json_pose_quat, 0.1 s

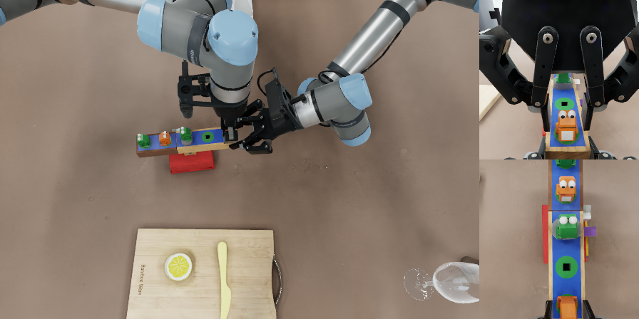R 486 23 133, -1 -3 -100, -100 -6 1, 39. L 484 37 98, 6 -86 -51, -100 -7 -1, 49. Camera 848 10 803, -39 5 -92, 5 100 4
{"right": {"position": [0.486, 0.023, 0.133], "rotation": [0.014, 0.727, -0.687, 0.009], "gripper": 0.039}, "left": {"position": [0.484, 0.037, 0.098], "rotation": [0.333, 0.633, -0.596, 0.365], "gripper": 0.049}}

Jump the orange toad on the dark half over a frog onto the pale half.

{"right": {"position": [0.486, 0.024, 0.135], "rotation": [0.014, 0.727, -0.686, 0.010], "gripper": 0.074}, "left": {"position": [0.485, 0.037, 0.098], "gripper": 0.009}}
